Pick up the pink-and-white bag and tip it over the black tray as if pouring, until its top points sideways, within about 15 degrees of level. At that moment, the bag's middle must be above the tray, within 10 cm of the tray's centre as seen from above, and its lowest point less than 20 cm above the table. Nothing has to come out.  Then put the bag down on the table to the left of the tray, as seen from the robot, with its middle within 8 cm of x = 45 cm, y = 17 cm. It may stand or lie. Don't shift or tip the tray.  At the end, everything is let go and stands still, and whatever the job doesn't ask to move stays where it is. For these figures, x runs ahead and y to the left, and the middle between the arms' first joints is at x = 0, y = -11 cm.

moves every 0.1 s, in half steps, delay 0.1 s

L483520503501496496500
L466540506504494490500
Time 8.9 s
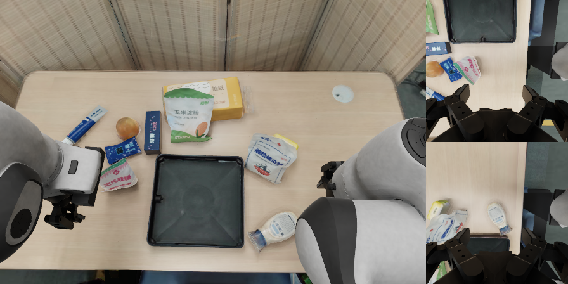C567 R559647277503600498500498400085e556559160 L436644283498600500495499400085e431559166

L448562510507486479500
L436580510508480466500
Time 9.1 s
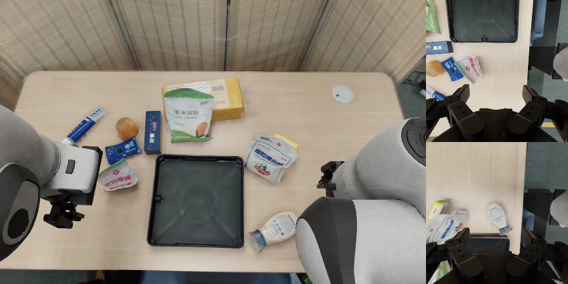C567 R559647277503600498500498400085e556559160 L434646284500600502497502400085e431559166

L435588509511476457500
L439588510511474455500
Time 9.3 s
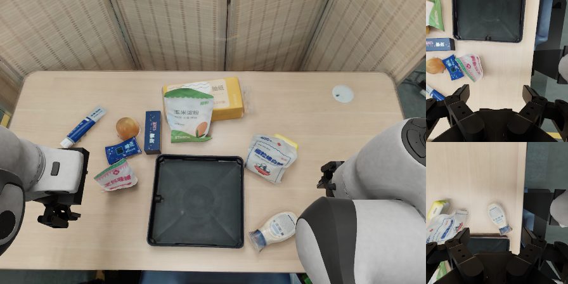C567 R559647277503600498500498400085e556559160 L429651285510599505504505400085e429558166

L448584510511474455500
L455580512512474456500
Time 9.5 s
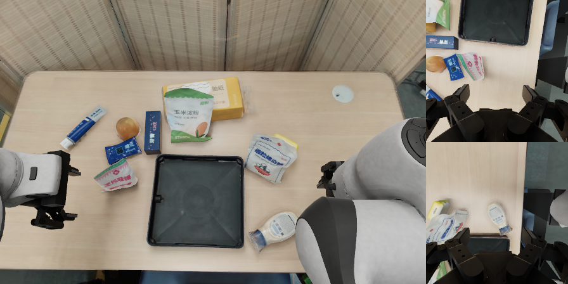C567 R559647277503600498500498400085e556559160 L425657286522597510511508401085e428558168

L459578513512474456500
L462576516511474457500
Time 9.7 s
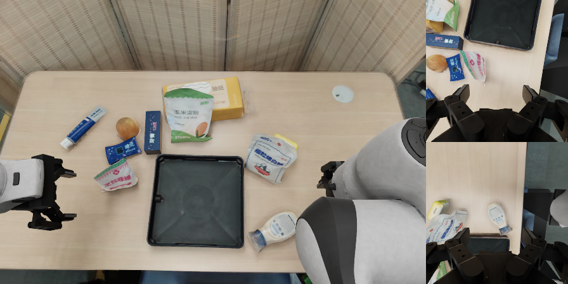C567 R559647277503600498500498400085e556559160 L421661287532593516519510402085e425557170

L468574516511474457500
L475572517511474457500
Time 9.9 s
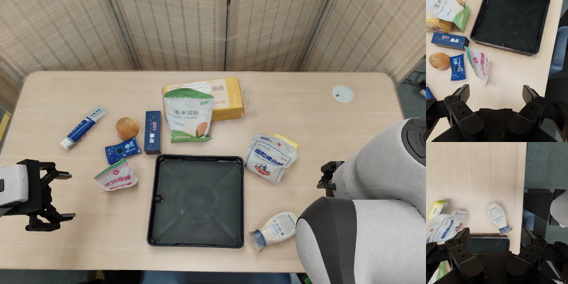C567 R559647277503600498500498400085e556559160 L418666288541588522528511405085e422556173

L479570519510474459500
L480570517511476460500
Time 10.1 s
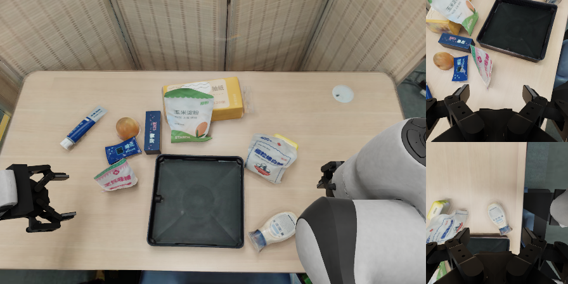C567 R559647277503600498500498400085e556559160 L417669289550582529536511407085e419556176

L483568517510476462500
L483564517510476462500
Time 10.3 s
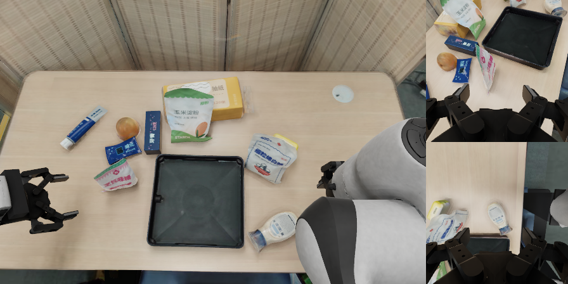C567 R559647277503600498500498400085e556559160 L416674290559572537545509411085e414555182

L485560518508474463500
L486554520508476463500
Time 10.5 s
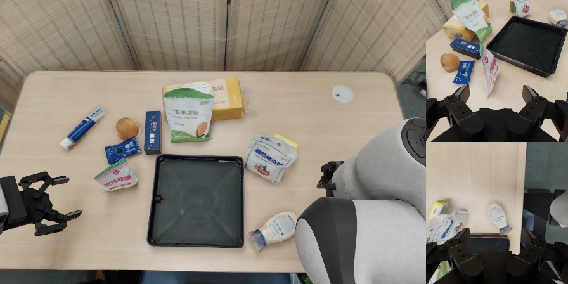C567 R559647277503600498500498400085e556559160 L415678291563564545553507416085e411555188

L489542514505486475500e514486620
L489538514503492483500e531488623
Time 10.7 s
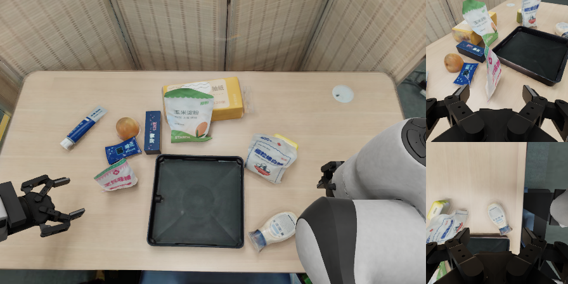C567 R559647277503600498500498400085e556559160 L415680292565558549557505418085e411554192

L492534514500494492500
L496532516500496492500
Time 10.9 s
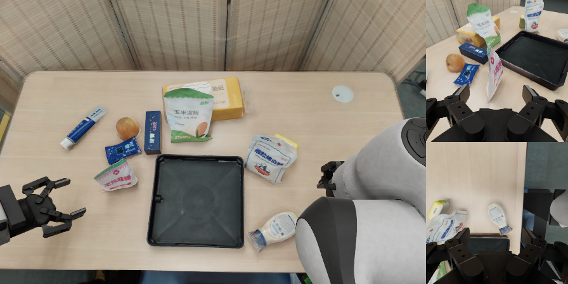C567 R559647277503600498500498400085e556559160 L415682293566555551560503420085e412554200

L499534513500496494500e549498616
L499534510500498494500
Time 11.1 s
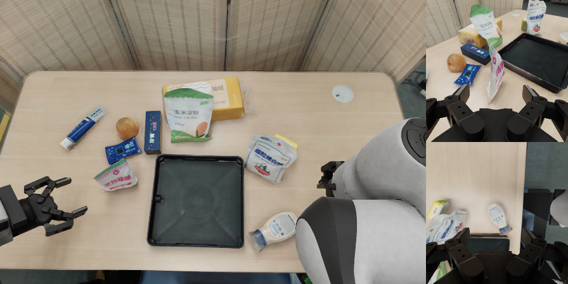C567 R559647277503600498500498400085e556559160 L416682294567553552561502420085e414553204

L497536509500496494500
L497534506500498494500
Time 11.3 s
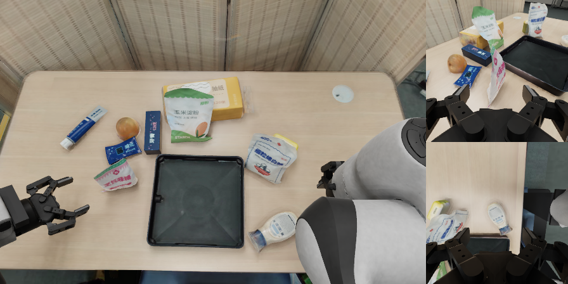C567 R559647277503600498500498400085e556559160 L416684295568550554562501421085e418553212

L494528503
L494524500
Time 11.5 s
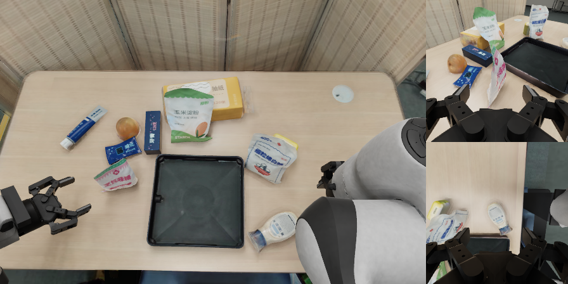C567 R559647277503600498500498400085e556559160 L416686295568550554562500421085e420554217

L493516501
L494510503
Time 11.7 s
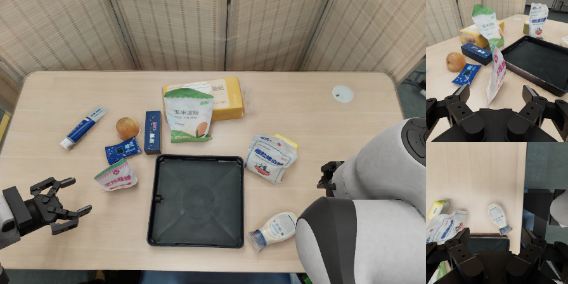C567 R559647277503600498500498400085e556559160 L416686295568550553562500421085e421554218

L494506503
L496506501
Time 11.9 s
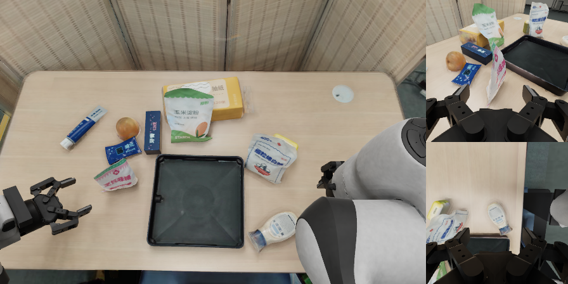C567 R559647277503600498500498400085e556559160 L416686295568550554562500421085e421554219

L497508500
L497508500
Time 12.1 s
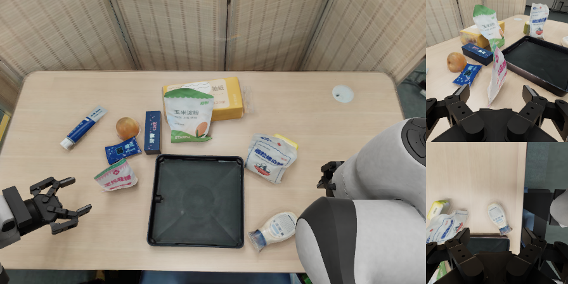C567 R559647277503600498500498400085e556559160 L416686295568550554562500422085e421554220

L499506499
hold
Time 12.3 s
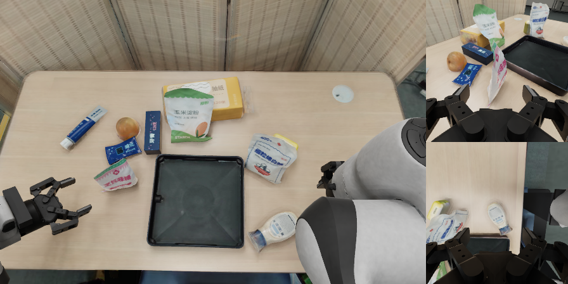C567 R559647277503600498500498400085e556559160 L415687295568550554562500421085e422555221

hold
hold
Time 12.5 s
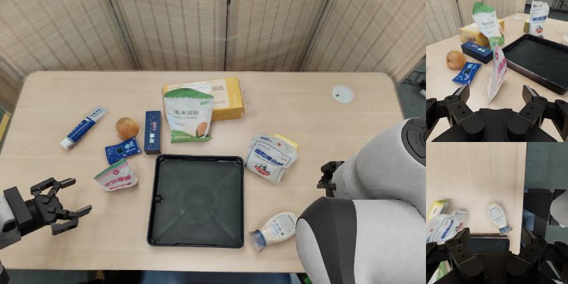C567 R559647277503600498500498400085e556559160 L415688295568551553562500421085e422555222

hold
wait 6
L510504515500506500477
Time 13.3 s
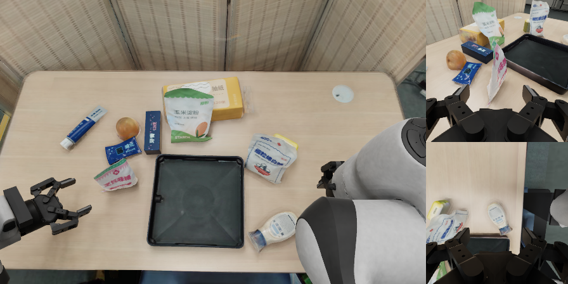C567 R559647277503600498500498400085e556559160 L415688295568551553562500421085e422555222

L520512531500514500477
L537528542500528500478
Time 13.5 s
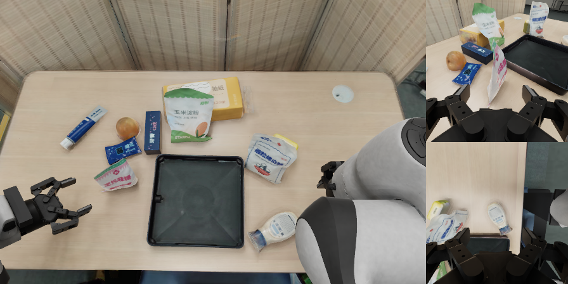C567 R559647277503600498500498400085e556559160 L416686296569549553561501421068e423555223

L544546544497536503493
L537558534493534504500
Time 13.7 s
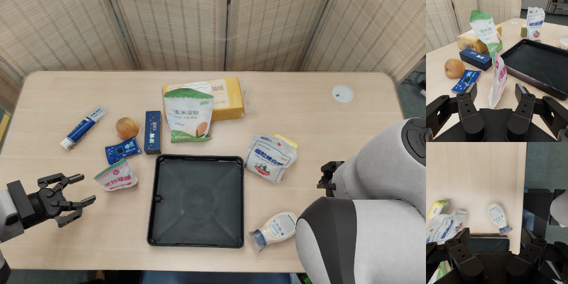C567 R559647277503600498500498400085e556559160 L420686300574546549555502416062e426557228

L531564522490526507500
L526558517492516506500
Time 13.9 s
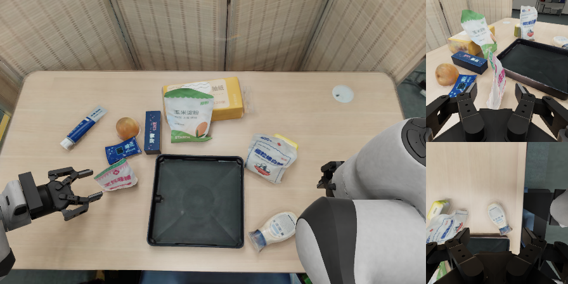C567 R559647277503600498500498400085e556559160 L424689302577548542548501412062e429560236

L521546513496508504500
L520532511497506503500
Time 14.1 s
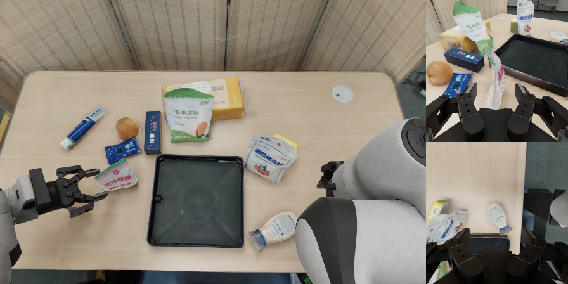C567 R559647277503600498500498400085e556559160 L426693303577549540546500411062e432562241

L516524510
L513520510
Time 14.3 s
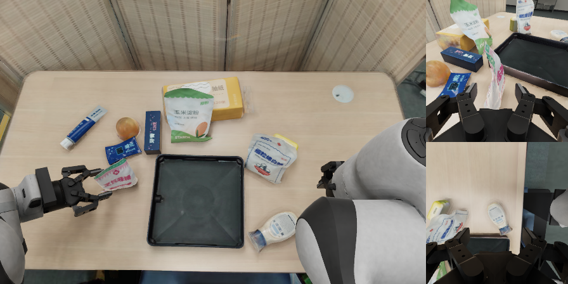C567 R559647277503600498500498400085e556559160 L428694304578549539545500411062e433563242

L513520510
L513522510
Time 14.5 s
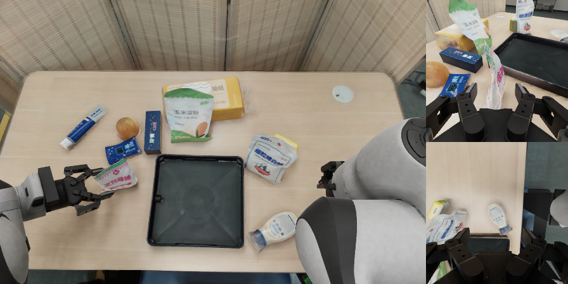C567 R559647277503600498500498400085e556559160 L429694305578549539545500411062e433563243

L514524508
L510524507
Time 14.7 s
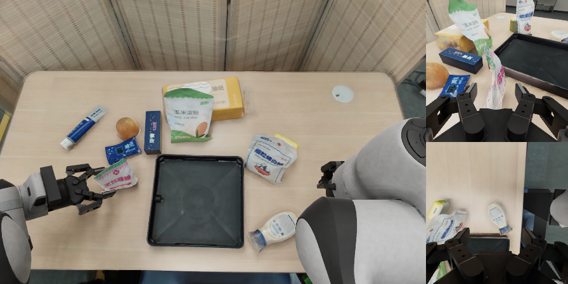C567 R559647277503600498500498400085e556559160 L430695305578549540545500411062e434564244

L504520504
L501518504
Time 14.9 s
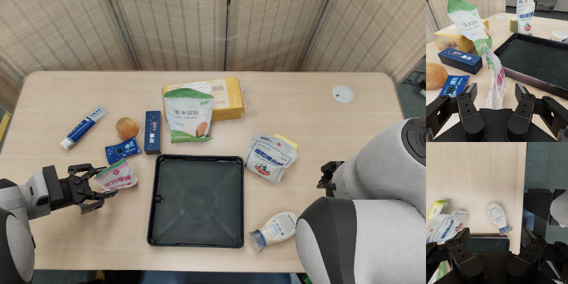C567 R559647277503600498500498400085e556559160 L430696306578549539545500411062e434564244

L500516503
L500514503
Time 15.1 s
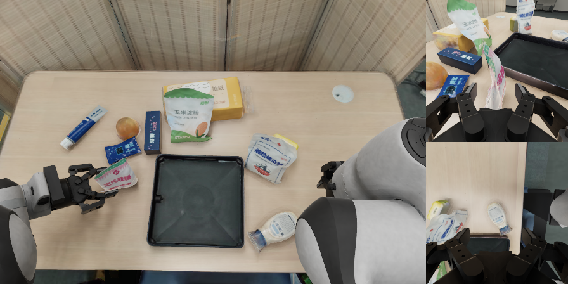C567 R559647277503600498500498400085e556559160 L430696306578549539545500411062e434564244

L501514501
L501514501
L501512501
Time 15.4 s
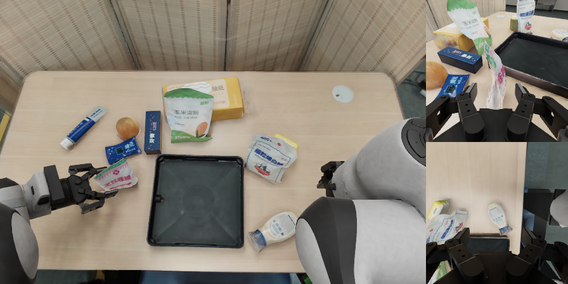C567 R559647277503600498500498400085e556559160 L430697306578550539545500411062e434565245

L503508500
hold
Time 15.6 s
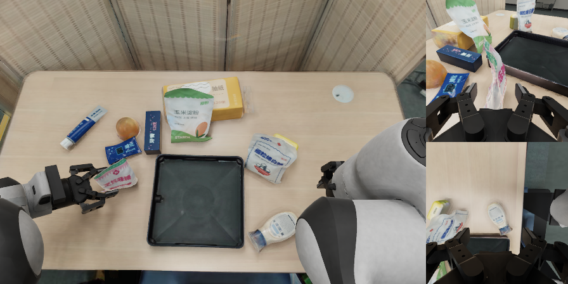C567 R559647277503600498500498400085e556559160 L430698306578550538544500410062e435565246

hold
L500496500
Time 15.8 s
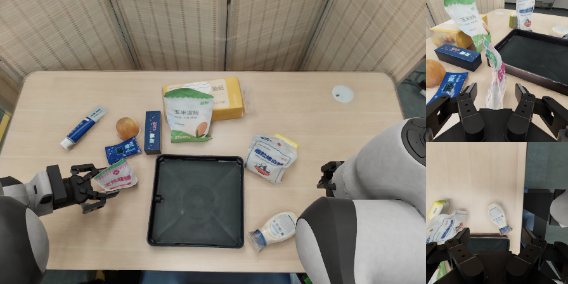C567 R559647277503600498500498400085e556559160 L430698306578551537544500410062e436566247

L497494500
L497494500
L497494500
L497494500
L499494499
L499494499
L500494500
L500494500501500499460
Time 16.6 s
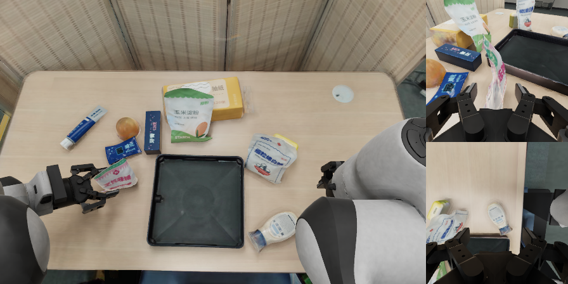C567 R559647277503600498500498400085e556559160 L430698306578551538544500410062e436566247

L501496499501500499460
L501496499500500500460
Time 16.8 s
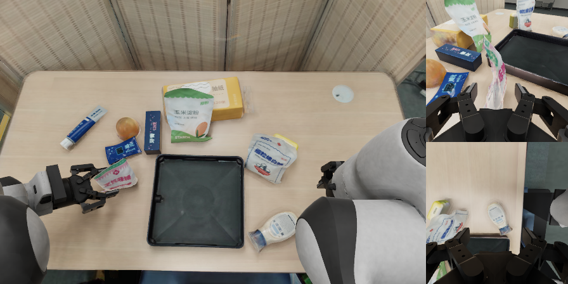C567 R559647277503600498500498400085e556559160 L430698306578550538544500410037e436566247

L501496499500500500460
L501496499500500500470
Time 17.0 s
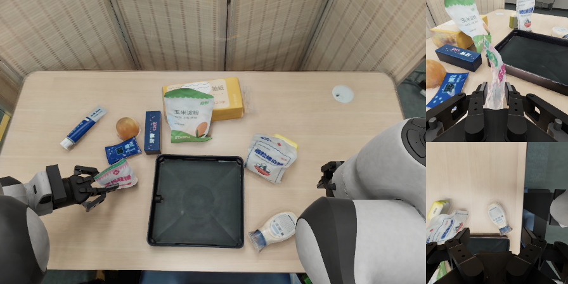C567 R559647277503600498500498400085e556559160 L430698306578550538544500410021e436566247

L501496499500500500479
L501496499500500500482
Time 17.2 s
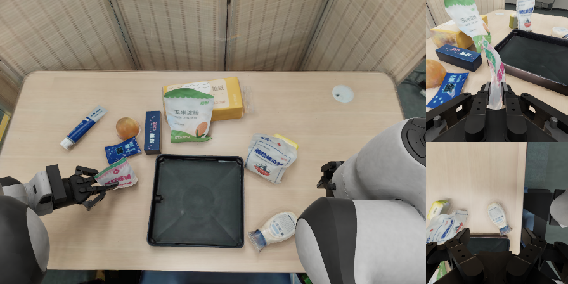C567 R559647277503600498500498400085e556559160 L430698306578550538544500410017e436566246

L501496499500500500483
L501470499500500500483
L504444499
L514414494496502507490
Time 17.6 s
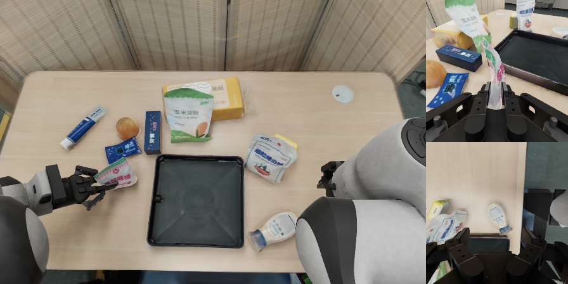C567 R559647277503600498500498400085e556559160 L430696306578551538543501410017e435564244

L525388491493504513490
L535394490489504523490
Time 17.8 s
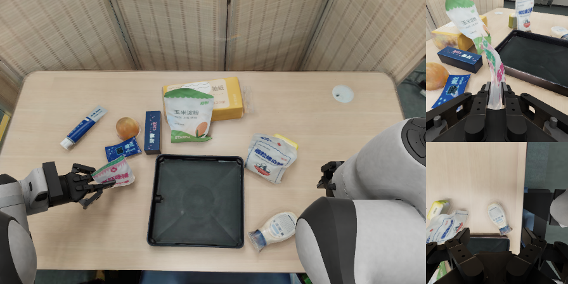C567 R559647277503600498500498400085e556559160 L429692306576556534541500409017e433560236

L544404490487504527490
L547422490489506531490
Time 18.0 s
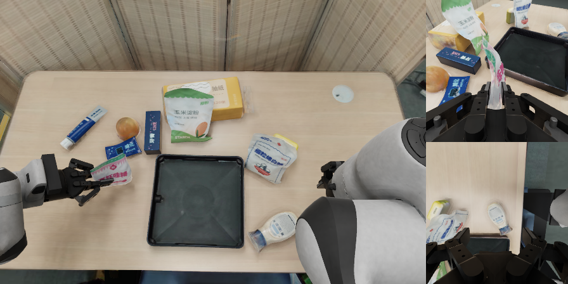C567 R559647277503600498500498400085e556559160 L432684306570566529539499408017e425554219

L545438488489508534490
L544454490488508538490
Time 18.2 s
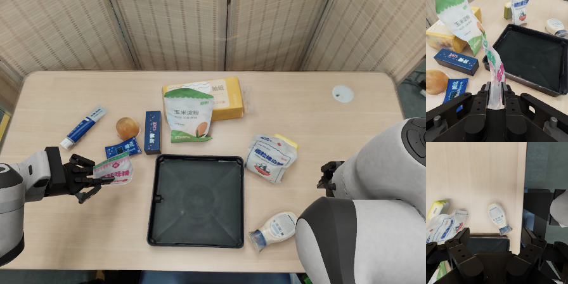C567 R559647277503600498500498400085e556559160 L435680305564572525536499407017e419553209

L540464491486510543490
L534474491486510545490
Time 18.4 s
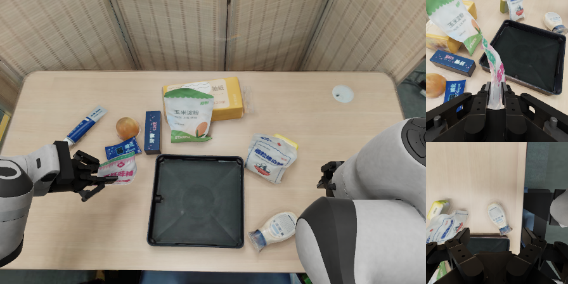C567 R559647277503600498500498400085e556559160 L439677304557580519533499406017e417553203

L528478491488510547490
L527482490488508547490
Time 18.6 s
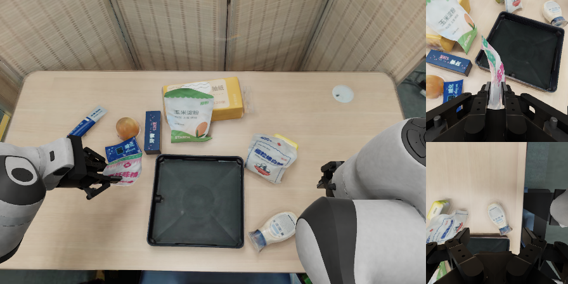C567 R559647277503600498500498400085e556559160 L441676304548587514529499404017e418552201

L530484490488508547490
L534486488489508548490
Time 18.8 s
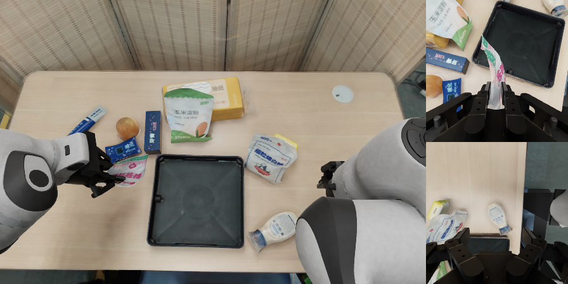C567 R559647277503600498500498400085e556559160 L444675303537592509527499404017e420552199

L537488488490508550490
L541488490490510550490
